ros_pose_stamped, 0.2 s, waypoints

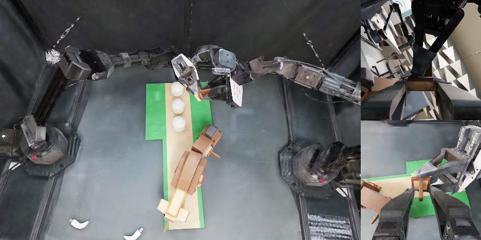R 139 -70 249, -1 77 -64, 100 2 0, 22. L 139 -48 242, -86 -45 22, 1 43 90, 30. Camera -260 -17 867, 44 2 -90, 8 -100 1
right_pose: {position: {x: 0.1391, y: -0.0704, z: 0.2494}, orientation: {x: -0.634, y: -0.645, z: -0.299, w: 0.304}}
right_gripper: {position: 0.0218}
left_pose: {position: {x: 0.1386, y: -0.0484, z: 0.2416}, orientation: {x: 0.463, y: -0.418, z: -0.271, w: 0.734}}
left_gripper: {position: 0.0301}

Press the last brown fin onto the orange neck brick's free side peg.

right_pose: {position: {x: 0.1409, y: -0.0703, z: 0.2461}, orientation: {x: -0.636, y: -0.646, z: -0.296, w: 0.300}}
right_gripper: {position: 0.0222}
left_pose: {position: {x: 0.1386, y: -0.0484, z: 0.2416}, orientation: {x: 0.462, y: -0.418, z: -0.270, w: 0.734}}
left_gripper: {position: 0.0000}
